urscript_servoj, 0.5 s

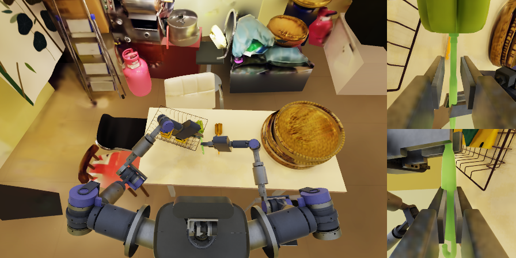R joints 115 -91 -79 -75 65 80 9, 494 -23 159, 14 94 -32, 2 -33 -94, 7. L joints 43 91 -61 -73 -50 78 -57, 548 -6 160, 6 -69 -72, 10 -71 69, 17. Camera -126 22 1391, 51 1 -86, 1 -100 0
servoj([1.9990, -1.5868, -1.3704, -1.3163, 1.1353, 1.4009, 0.1645]) # right
rq_move(236) # right
servoj([0.7478, 1.5823, -1.0716, -1.2802, -0.8737, 1.3634, -0.9950]) # left
rq_move(208) # left

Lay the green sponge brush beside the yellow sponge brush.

servoj([1.9928, -1.5709, -1.3661, -1.3062, 1.1425, 1.4071, 0.1529]) # right
rq_move(255) # right
servoj([0.7451, 1.5687, -1.0814, -1.3108, -0.8818, 1.3904, -1.0070]) # left
rq_move(154) # left
